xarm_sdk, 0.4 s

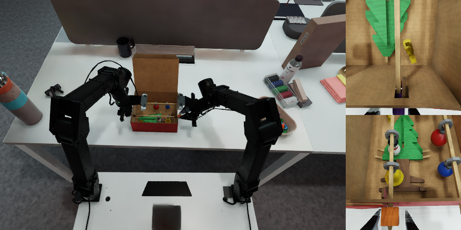R 330 -58 70, 1 71 -71, 100 -2 0, 22. L 334 176 78, 0 -17 -99, -100 2 -1, 22. Camera -182 -1 871, 54 -2 -84, 0 -100 3
right.set_servo_cartesian([330.2, -58.4, 69.9, -179.9, -45.0, 88.8])
right.set_gripper_position(217)
left.set_servo_cartesian([333.7, 175.8, 78.1, -179.7, -9.8, -91.2])
left.set_gripper_position(210)

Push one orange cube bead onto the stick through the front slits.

right.set_servo_cartesian([329.3, -65.4, 74.3, -179.6, -44.5, 88.3])
right.set_gripper_position(215)
left.set_servo_cartesian([333.8, 178.5, 85.3, -179.6, -9.4, -91.1])
left.set_gripper_position(211)
